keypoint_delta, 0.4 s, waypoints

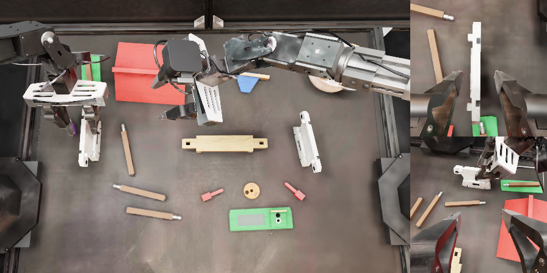R -88 519 175, -83 52 -18, -22 -1 98, 51. L -272 631 145, 2 87 -48, -100 1 -3, 40. Camera 705, -1 98 20, 100 1 0

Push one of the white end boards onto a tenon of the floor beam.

R500500500501500496499500504 L501506498498498498498498496
